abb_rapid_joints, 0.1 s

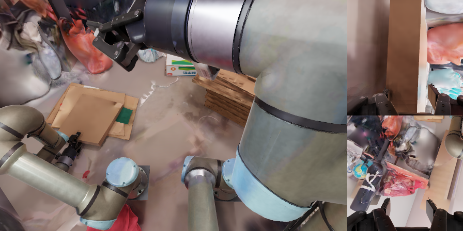R joints 83 -136 72 -84 -34 -48, 85 127 1027, 57 76 -30, -81 46 -35, 60. L joints 155 -33 109 -29 151 -46, 289 593 62, 94 -8 -34, 34 -2 94, 59. Camera -181 31 1202, 49 -1 -87, 1 -100 1
T_ROB_R: MoveAbsJ [83.3,-136.4,71.9,-83.5,-34.4,-48.5], vmax, fine, tool0;
T_ROB_R: g_MoveTo 59.6;
T_ROB_L: MoveAbsJ [154.8,-32.7,109.2,-29.4,151.2,-46.2], vmax, fine, tool0;
T_ROB_L: g_MoveTo 59.0;

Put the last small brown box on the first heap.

T_ROB_R: g_MoveTo 60.3;
T_ROB_L: MoveAbsJ [157.0,-33.5,111.0,-38.6,156.9,-52.5], vmax, fine, tool0;
T_ROB_L: g_MoveTo 55.1;
